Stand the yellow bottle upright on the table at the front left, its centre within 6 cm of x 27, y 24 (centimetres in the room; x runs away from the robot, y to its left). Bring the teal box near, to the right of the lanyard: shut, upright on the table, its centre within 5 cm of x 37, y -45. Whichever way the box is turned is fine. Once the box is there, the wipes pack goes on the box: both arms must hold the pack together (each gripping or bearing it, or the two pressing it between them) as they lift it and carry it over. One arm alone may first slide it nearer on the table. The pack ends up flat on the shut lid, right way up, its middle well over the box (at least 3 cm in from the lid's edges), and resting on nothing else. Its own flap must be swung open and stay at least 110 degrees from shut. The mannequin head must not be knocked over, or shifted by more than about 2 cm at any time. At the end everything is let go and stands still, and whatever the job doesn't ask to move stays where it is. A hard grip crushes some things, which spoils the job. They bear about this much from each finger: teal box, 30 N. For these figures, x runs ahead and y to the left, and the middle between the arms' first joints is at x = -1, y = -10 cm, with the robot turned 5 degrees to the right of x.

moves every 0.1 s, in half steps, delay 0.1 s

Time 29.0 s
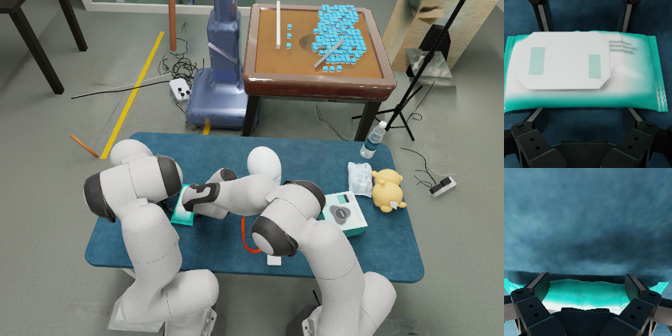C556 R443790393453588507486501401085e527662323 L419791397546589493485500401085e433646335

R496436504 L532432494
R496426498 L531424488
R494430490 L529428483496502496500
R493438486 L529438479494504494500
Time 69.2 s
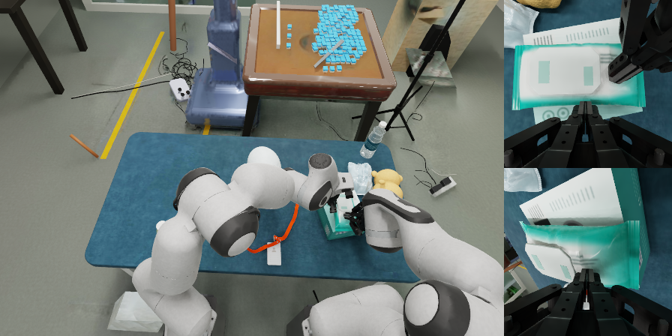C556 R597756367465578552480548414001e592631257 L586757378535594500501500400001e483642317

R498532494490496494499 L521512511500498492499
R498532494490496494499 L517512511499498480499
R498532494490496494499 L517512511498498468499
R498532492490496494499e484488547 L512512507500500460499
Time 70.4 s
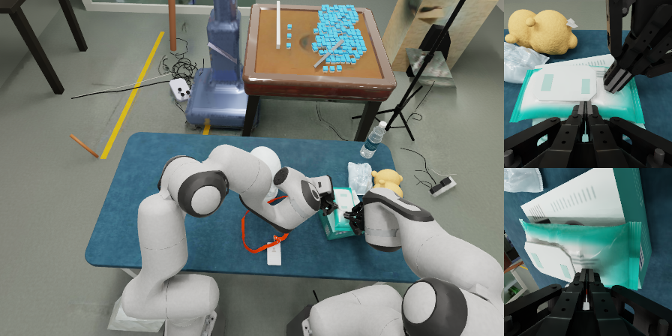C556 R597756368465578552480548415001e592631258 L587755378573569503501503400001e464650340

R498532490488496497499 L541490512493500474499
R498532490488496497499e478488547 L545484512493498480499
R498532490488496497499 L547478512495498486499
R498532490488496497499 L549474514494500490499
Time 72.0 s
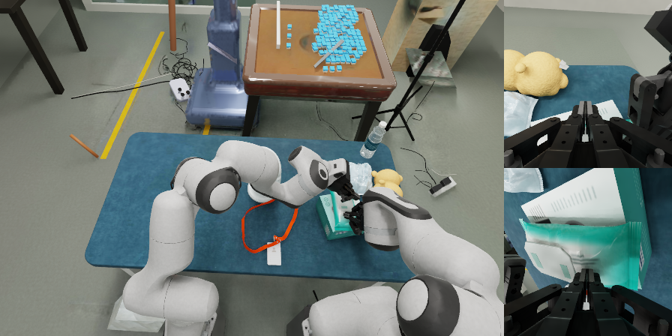C556 R597756368466578552480548415001e590630259 L608746383578559480483488402001e473657343

R497532488490494496499 L559540517489506511499
R497532488490496498499 L545538512490504506499
R498532490490496498499 L532532508492504506499
R498532490490496498499 L520524509492504504499
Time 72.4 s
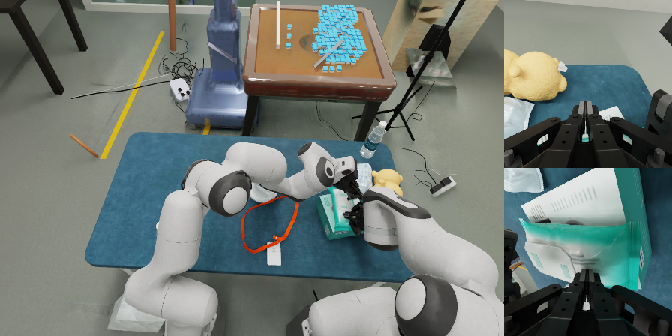C556 R597756368466578552480548415001e589630259 L614749384576560476481485403001e479661344

R498532490490496496499 L513520511494502504499
R498532490490494496499 L510516510494502504499
R497532488490494496499 L510516508494502504499
R497532488488494497499 L512514505
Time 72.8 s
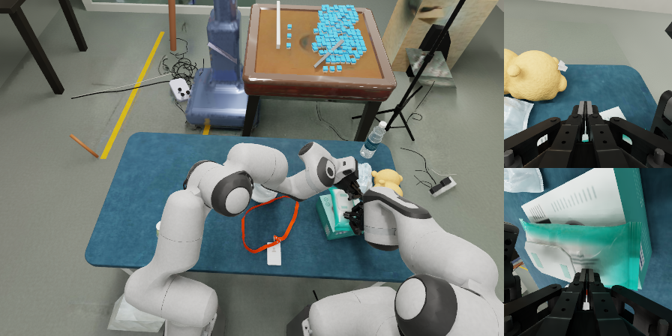C556 R597756368466578552480548415001e589630259 L615750385575561475481484403001e480662344

R498532490488496497499 L510510506
R498532490488496497499 L508506504
R498532490488496499499 L504502502
R497532488488496499499
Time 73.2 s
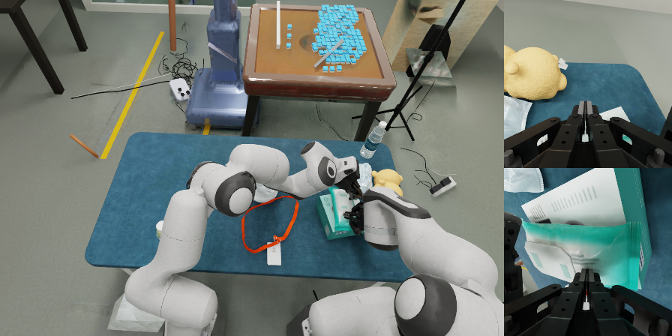C556 R597756368466578552480548415001e589630259 L617752385575561473480482404001e482665345

R498532490488496499499 L498496500
R498532490488496497499 L496496498
R498532490488496497499 L496498498
R497532488488496497499 L496498496
R497532488488496497499 L496498496
R497532488488496497499 L496498496
R497532488488496497499 L496498496
R497532488488496499499 L496498496
R497532488488496499499 L474496499502500504499
R498532490488496499499 L454494500502500508499
R497532488488496497499 L428490500503500514499
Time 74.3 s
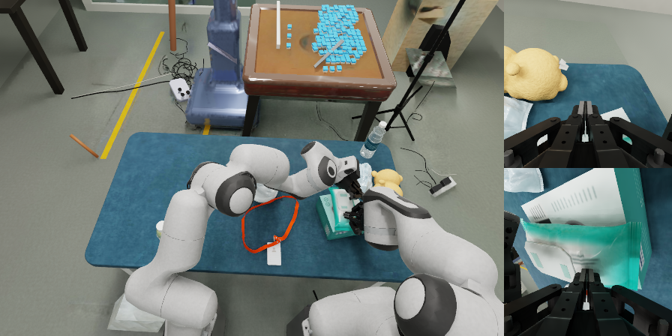C556 R597756368466578552480548415001e589630259 L616752386575561473480482404001e481664345

R497532488488496497499 L408488500503500518499
R497532488488496497499 L396490493505498526499
R497532488488496497499 L391492487510494532499
R497532488488496497499 L393496477516490539499
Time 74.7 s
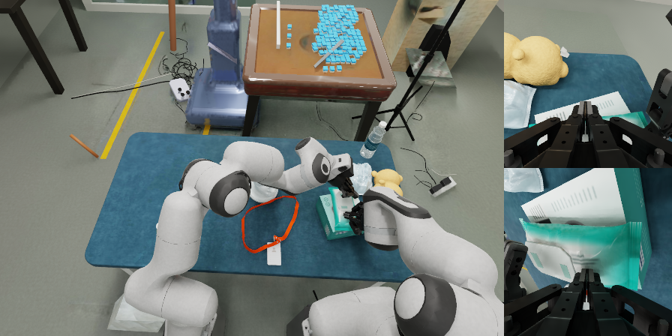C556 R597756368466578552480548415001e589630259 L607751387570566474482482403001e478658342

R497532488488496497499 L394498467520486545499
R497532488488496497499 L400502463524484549499
R497532488488496497499 L406502465528480551499
R497532488488496497499 L424512470528482543499
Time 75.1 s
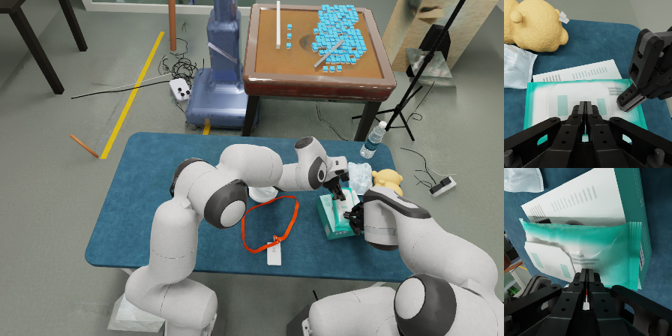C556 R597756368466578552480548415001e589630259 L593751384555582482490486402001e477648332

R497532488488496497499 L443522475526484535499
R497532488488496497499 L463534480521488525499
R497532488488496497499 L479542487517490521499
R497532488488496497499 L490534494513492511499
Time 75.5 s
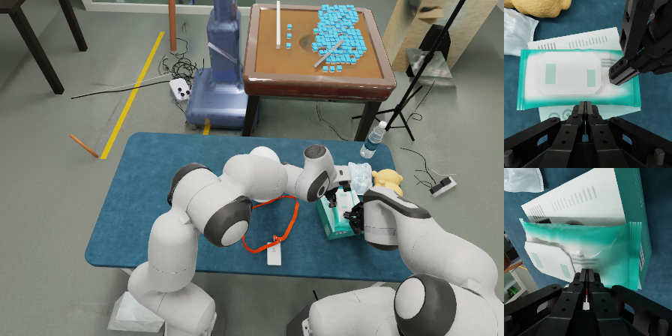C556 R597756368466578552480548415001e589630259 L585754380538592495498495400001e479642322

R497532488488496497499 L498520500508496506499
R497532488488496497499 L502510504506496500499
R497532488488496497499 L502506508506498498499
R497532488488496497499 L502504506506498498499
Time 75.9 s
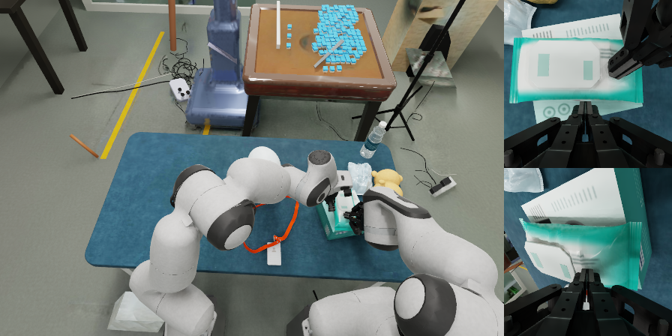C556 R597756368466578552480548415001e589630259 L584757379534594497500497400001e480642320

R497532488488496497499 L504504506506498498499
R497532488488496497499 L504504502
R497532488488496497499 L502504500
R497532488488496497499
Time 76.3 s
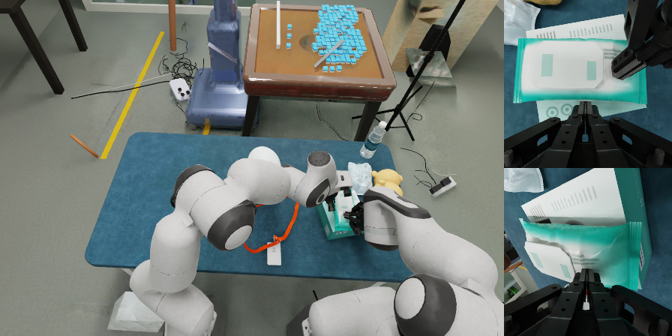C556 R597756368466578552480548415001e589630259 L585757379535594500500499400001e481642320

R497532488488496497499
R497532488488496497499
R497532488488496497499
R497532488488496497499
R497532488488496497499
R497532488488496497499 L506506504500502502499
R497532488488496497499 L512512509500504504499
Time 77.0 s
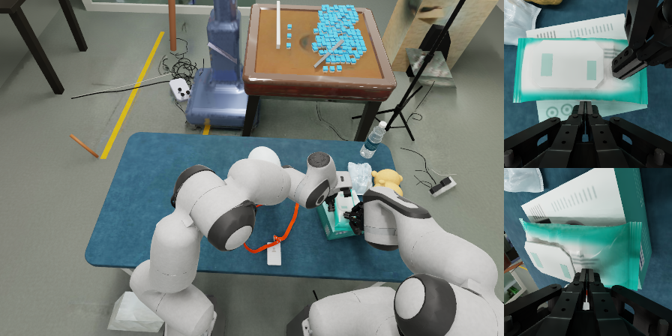C556 R597756368466578552480548415001e589630259 L584758379535594500501500400001e481642320

R497532488488496497499 L516512509498504504499
R497532488488496497499 L523514511498504504499
R497532488488496497499 L527510511
R497532488490496496499 L526506509
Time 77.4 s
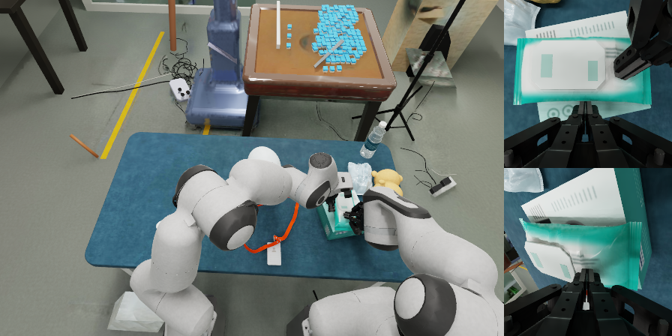C556 R597756368466578552480548415001e589630259 L585759380533594501499502400001e482643321

R497532488488496497499 L526502507
R497532488490496496499 L524500505494502502499
R497532488488496497499 L522500503494502502499
R497532488488496497499 L518502503494502502499
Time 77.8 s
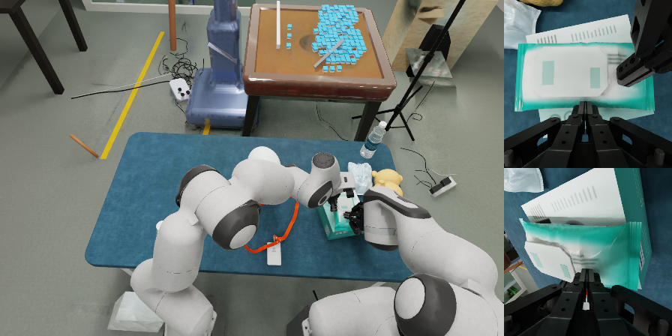C556 R597756368466578552480548415001e589630259 L587759381533594501499502400001e483644321

R497532488488496497499 L516504501
R497532488490496496499 L514504501
R497532488490496496499 L512504501
R497532488490496496499 L512504501
